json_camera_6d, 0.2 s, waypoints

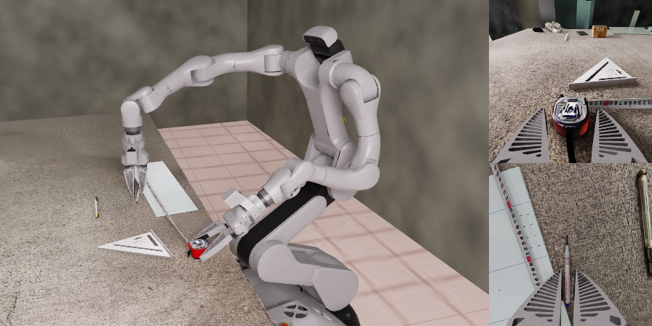R -415 112 2005, -1 94 34, -99 3 -10, 21. L -138 263 1589, -79 60 -10, -36 -33 87, 89. Base. Camera 812, 0 -94 -34
{"right": {"position": [-0.415, 0.112, 2.005], "rotation": [0.100, 0.343, -0.934, -0.995, 0.030, -0.096], "gripper": 0.021}, "left": {"position": [-0.138, 0.263, 1.589], "rotation": [-0.496, -0.727, -0.474, -0.359, -0.325, 0.875], "gripper": 0.089}, "base": [0.000, 0.000, 0.000]}

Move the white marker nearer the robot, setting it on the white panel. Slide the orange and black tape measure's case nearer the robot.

{"right": {"position": [-0.414, 0.114, 2.007], "rotation": [0.098, 0.346, -0.933, -0.995, 0.037, -0.091], "gripper": 0.015}, "left": {"position": [-0.138, 0.263, 1.589], "rotation": [-0.497, -0.727, -0.474, -0.371, -0.315, 0.873], "gripper": 0.084}, "base": [-0.001, 0.000, -0.001]}
